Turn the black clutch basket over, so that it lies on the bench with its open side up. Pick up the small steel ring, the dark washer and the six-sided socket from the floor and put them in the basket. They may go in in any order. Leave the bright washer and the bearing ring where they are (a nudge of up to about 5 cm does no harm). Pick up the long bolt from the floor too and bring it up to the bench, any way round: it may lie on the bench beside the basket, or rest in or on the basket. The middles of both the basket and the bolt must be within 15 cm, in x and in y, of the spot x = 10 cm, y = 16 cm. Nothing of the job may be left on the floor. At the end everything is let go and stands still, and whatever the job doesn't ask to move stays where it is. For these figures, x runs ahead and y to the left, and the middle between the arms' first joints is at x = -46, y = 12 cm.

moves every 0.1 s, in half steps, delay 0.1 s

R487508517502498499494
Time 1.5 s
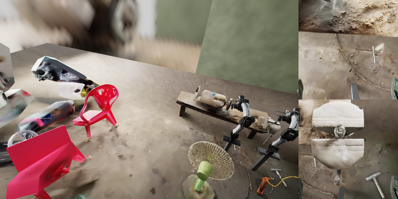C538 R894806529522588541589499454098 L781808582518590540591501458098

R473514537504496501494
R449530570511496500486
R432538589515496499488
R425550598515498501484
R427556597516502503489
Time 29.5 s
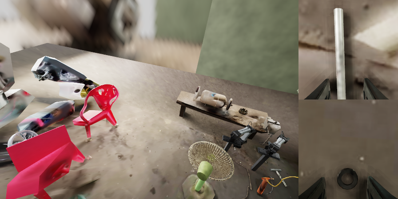C538 R945977544517589543593500463047 L832978557511594532594501466038

L457524494495498510500
L477512502498498505500
L498500511500498500500
L495502510499498503495
L495502510499498503495
L493502509499498503494
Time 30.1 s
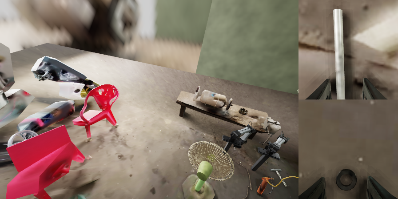C538 R945977544517589543593500462047 L832978557511594532594501466035

L490502508499498503494
L488504509499498503494
L488504507499498503494
L488504507499498503494
L488502507499498503494
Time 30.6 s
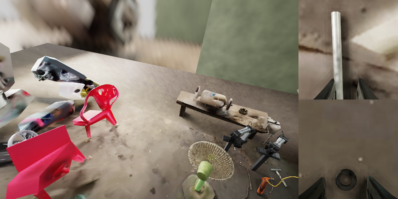C538 R945978544517589542593501462047 L833978557511594532594501466024

L488504507499498503494
L487504505499498503494
L487502505499498503494
L487502505499498503494
L485504505499498503495
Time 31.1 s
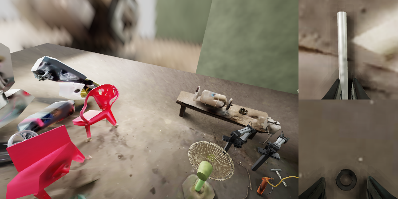C538 R945978544517589542593501462047 L833978557511594532594500466013

L485504505499498503495
L487502505499500503495
L487504505499500503495
L487504505499498503495
L487504505499498503495
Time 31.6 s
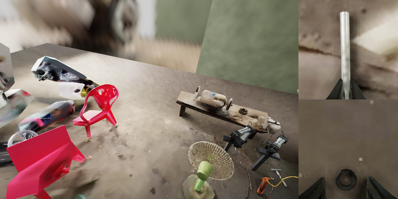C538 R945978544517589542593501462047 L833978558511594532594501466009

L485478501499500503507
L484454497
L484406487
L510360488
L534328488510500488500
L539322479513500484500
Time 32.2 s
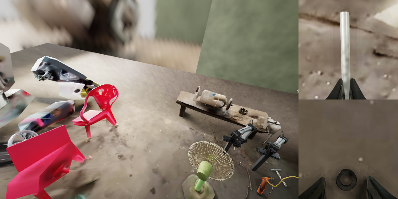C538 R945978544517589542593501462047 L824966553505595530594506466009

L521328469513498489500
L507334466512496491500
L500334466514496491500
L502332465516496490500
L504332469514496491500
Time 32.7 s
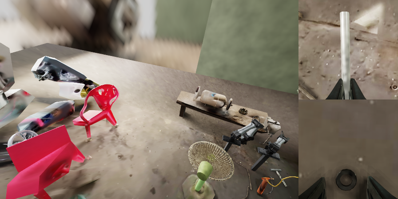C538 R945978544517589542593501462047 L825933544508593535593506463009

L509330473514496486500
L517330487513496484500
L522330496512498485500
L529332515508500486500
L546332528506504483500
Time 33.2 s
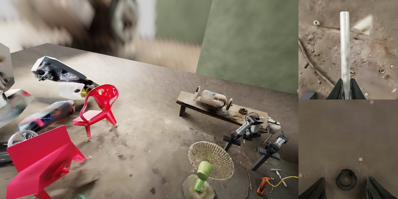C538 R945978544517589542593501462047 L824900538508591541592509462009

L568334545506506481500
L569338560505510483500
L571352578504514488500
L577362587502518489500
L586388603501522491500
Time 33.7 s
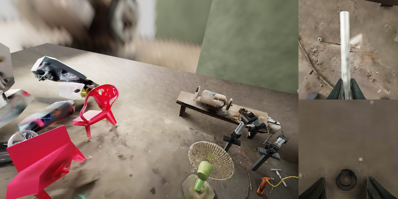C538 R945978544517589542593501462047 L835870548514589543592504462009

L592414611502526493500
L590462618500528500500
L586490620501528502500
L589508621503528501500
L593512621503528497500
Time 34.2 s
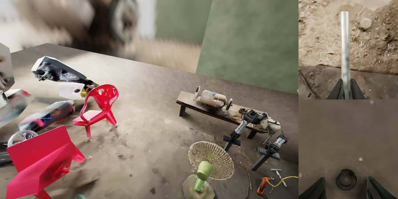C538 R945978544517589542593501462047 L854859573520588543589502454009

L579506601502524495500
L564500581502522495500
L541488547502516495500
L524482525502512493500
L511480513502508493500
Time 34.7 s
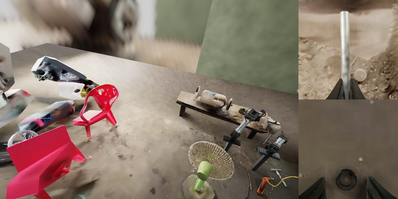C538 R945978544517589542593501462047 L866864589523588542584503446009

L509480512502506493500
L507478512502506493500
L507480512500506494500
L507480512500504494500
L507480512502504493500
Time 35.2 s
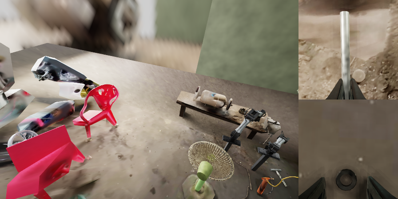C538 R945978544517589542593501462047 L867864589524588541583503445009

L507478512502504493500
L505480513502504493500
L505480513502504493500
L505480513500504494500
L504480511501504496500
L505480513501504496500
R500500500500502500495 L507496519502504493500
R500500500500502500495 L510512526501502496500
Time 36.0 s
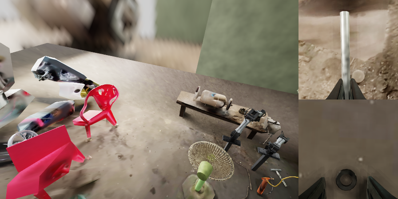C538 R945978544517589542593501462046 L867864589525588541583503444009

R499500498500500500494 L508532527
R501500497500502500494 L505548526
R501500497500502500494 L506538521
R501500497500502500494 L499530515
R501500497500502500494 L495518510
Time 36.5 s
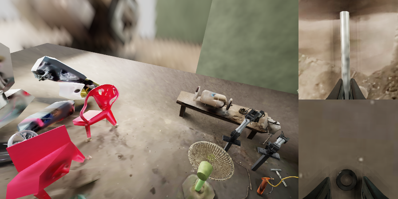C538 R945978544517589542593501462035 L869871592526587543584502445009

R501500497500502500494 L491514505
R501500497500502500494 L491510505497504499517
R499500498500500500494 L491508505497504499517
R499500498500500500494 L489508504496504499510
R499500498500500500494 L489508504
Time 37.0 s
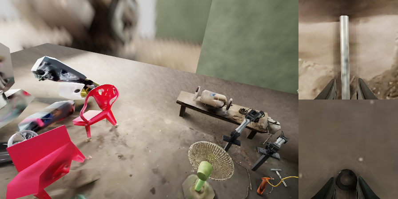C538 R945978544517589542592501462024 L870872593527586543583502445025

R499500498500500500494 L489508504
R499500498500500500494 L489508504
R499500498500500500494 L490508502
R499502498500500500494 L490508502
R499502498500500500495 L492504503
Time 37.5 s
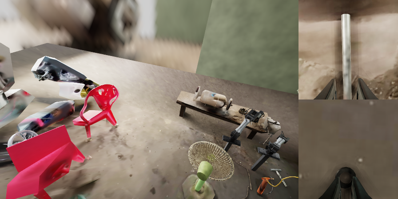C538 R945977544517589543592501462014 L869873593527587542583501445025

R499502498500500500495 L494502502
R499502498500500500495 L494502502
R499502498500500500495 L494502502
L494502502
L494502502
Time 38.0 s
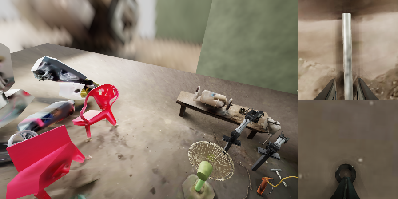C538 R945977544517589543592501462000 L869873593527587542583501444025

L496500501
L494500502
L494500502
L494500500
L490476495
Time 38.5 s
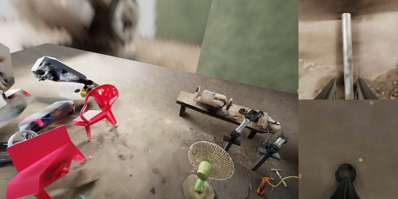C538 R945978544517589543592501462000 L869873593527587542582501443025

L488452490
R498474494 L479404478
R495448487 L480354473
R490396472 L459340464509498488507
R508346469507498495500 L439348454515498482507
R527316456514496493500 L399414439510496488511
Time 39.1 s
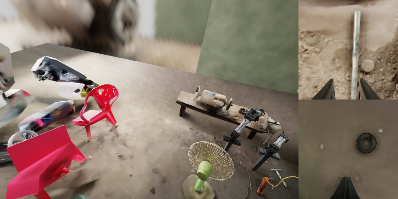C538 R935974537512591539592505462000 L860860588523589538582503443030

R528314443518494491500 L375478433505494496508
R507328427519492495500 L375536439498494501507
R486340422520488497500 L383562447496496501500
R481342424520486497500 L393580458494496500500
R480340427520486497500 L402592459491500499500
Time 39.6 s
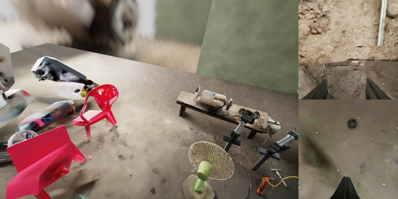C538 R933943520511589545592509461000 L835863574524589539584502445042

R480334435521484492500 L408600459487502500500
R477330438520484491500 L410604458486504503500
R471328449517484487500 L418606462488506502500
R467326457514484486500 L422610467489506500500
R461326469512484485500 L425622474488506502500
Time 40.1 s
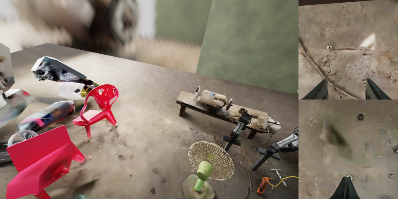C538 R925912504505585552592516465000 L815886568522591534585499447042

R459328477508486482500 L425638474486506507500
R454330489504488482500 L434644484486508509500
R448334498501490480500 L440646492488508509500
R443338508499492481500 L451648507489508506500
R439344514496492482500 L461648514491506505500
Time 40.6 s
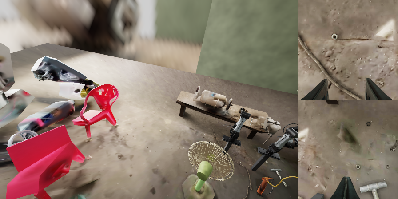C538 R913878499505585553595513471000 L800916567520593530585498448042

R437346521492492484500 L482644538497506503500
R448342526493494481500 L499638560504506501500
R445344537495496481500 L506636568506504500500
R434354547496498484500 L506634570508504499500
R420372567498498490500 L509608559508504497500
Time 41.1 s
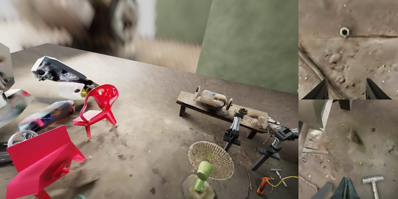C538 R897847505506587549598505480000 L795948575517595528586499448042

R412386579502500495500 L509582548506502498500
R406410592506500500500 L509544531
R404428599508504505500 L509518520
R408446610509506507500 L507506508
R414454619512508509500 L507506506
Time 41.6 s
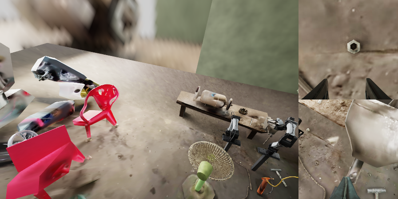C538 R875829526500586552600502496000 L795960582518594531586501448042

R425468626512510509500 L507506506
R435478630509510507500 L506506504
R448486638510512505500 L505506502
R457488645511510502500 L505506502
R471498647510510498500 L505506502
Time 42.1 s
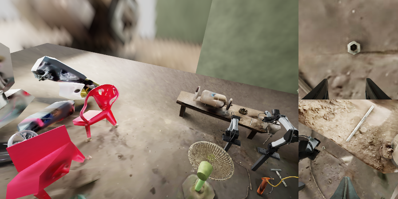C538 R858827556494582557600506502000 L795960582518593531585501448042

R482504649509508497500 L505506502
R492508652511508496500 L505506502
R497510654511508496500 L505506502
R498510656512506493500 L503504501
R496510659512506493500
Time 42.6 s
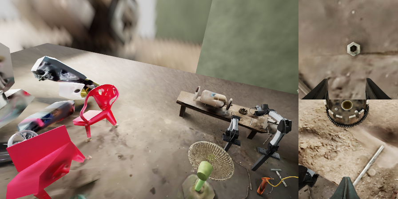C538 R854834590496580560600505500000 L796961582518593531585501448042

R496510657512504493500
R496510657512504493500
R495502627511504494500
R495498598509504495500
R498486554508504497500
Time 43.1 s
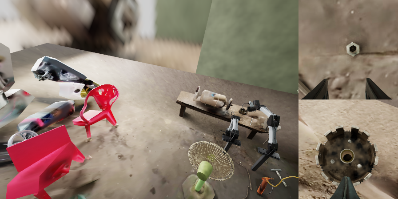C538 R853842622499578563600501500000 L796961582518593530585500448042

R499474526508502497500
R499472504506502498500
R499472503506502498500
R498478501
R498478501
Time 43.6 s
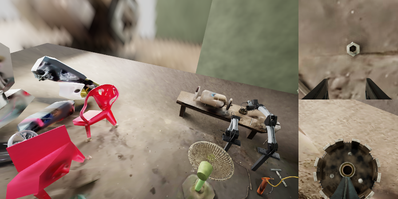C538 R853843627500577564600500499000 L796961582518594530585500448042

R498478501
R498478501
R498478501
R498478501
R498478501
R498478501
R498478501
R500480500
R500486500
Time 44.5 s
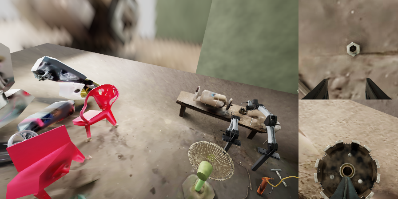C538 R853842627501576565600500498000 L796961582518594530585500448042

R499488498
R499490498
R499490498
R499490498
R499490498
R499490498
R499490498
R499490498
R499490498
R499492498
R499492498
R499492498
R503486473500500500507 L514518508
R507480449500500500507 L524538514
R514470403498500501511 L535558526
R521462371498502501508 L538568529
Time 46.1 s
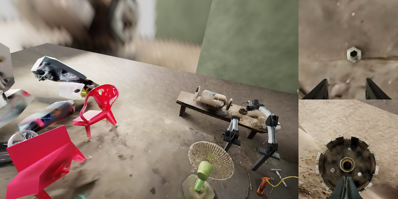C538 R853840622501577564600500498005 L797965584518594530585500447042

R524460351496502499512 L532560524
R529464347496502499509 L522548520
R535472345494502500513 L511536507
R536482342491500499509 L506530500
R533488341489500500512 L500524487499496503500
